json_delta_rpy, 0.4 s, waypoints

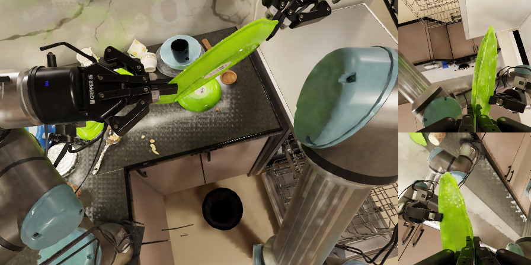R 370 -72 518, -84 48 -25, -34 -83 -44, 4. L 267 72 503, 29 -94 -17, 94 25 22, 4. Camera 77 -10 771, 41 10 -91, 11 -99 -6

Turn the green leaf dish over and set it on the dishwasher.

{"right": {"position": {"x": -24.0, "y": -9.8, "z": -4.5}, "rotation": {"roll": 9.5, "pitch": -18.1, "yaw": -7.4}, "grip": 0.00}, "left": {"position": {"x": -2.8, "y": 0.9, "z": -9.3}, "rotation": {"roll": 9.7, "pitch": -18.4, "yaw": -7.4}, "grip": 0.00}}
